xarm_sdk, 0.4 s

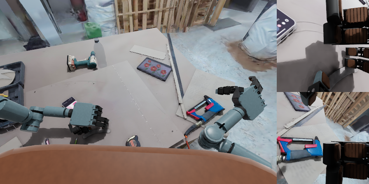R 464 -444 207, 63 23 -74, -26 96 8, 145, tips -79 -43 124, -125 -204 92, -100 -217 86, -14 -82 61, 5 -92 53. L 340 210 14, 16 2 -99, 34 -94 4, 57, tips -74 72 109, -81 137 115, -59 152 113, -12 82 61, 8 92 53. Base. Camera 60 -2 688, 61 0 -79, 3 -100 3
right.set_servo_cartesian([463.8, -444.4, 206.6, 174.0, 41.8, -169.0])
right.set_gripper_position(847)
right.move_thumb(-78.7, -42.7, 123.7)
right.move_index(-125.4, -203.7, 91.7)
right.move_middle(-100.4, -217.0, 86.3)
right.move_ring(-14.2, -81.5, 61.4)
right.move_little(5.5, -91.8, 52.6)
left.set_servo_cartesian([340.3, 209.8, 14.2, 177.8, -8.8, 20.1])
left.set_gripper_position(328)
left.move_thumb(-74.3, 72.0, 109.4)
left.move_index(-81.0, 136.5, 114.6)
left.move_middle(-59.4, 151.9, 113.4)
left.move_ring(-12.1, 82.4, 61.4)
left.move_little(8.4, 91.7, 53.2)
base.move(0.0, 0.0, 0.0)

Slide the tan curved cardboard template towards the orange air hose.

right.set_servo_cartesian([463.7, -444.2, 206.5, 174.1, 41.7, -168.9])
right.set_gripper_position(848)
right.move_index(-125.5, -203.9, 91.5)
right.move_middle(-100.7, -217.3, 85.9)
right.move_ring(-14.2, -81.6, 61.7)
right.move_little(5.5, -91.9, 52.8)
left.set_servo_cartesian([322.8, 205.9, 14.4, 178.0, -8.4, 20.0])
left.set_gripper_position(348)
left.move_thumb(-74.2, 72.0, 109.4)
left.move_index(-81.4, 137.4, 114.8)
left.move_middle(-59.0, 151.1, 113.4)
left.move_ring(-12.0, 82.2, 60.9)
left.move_little(8.4, 91.5, 52.7)
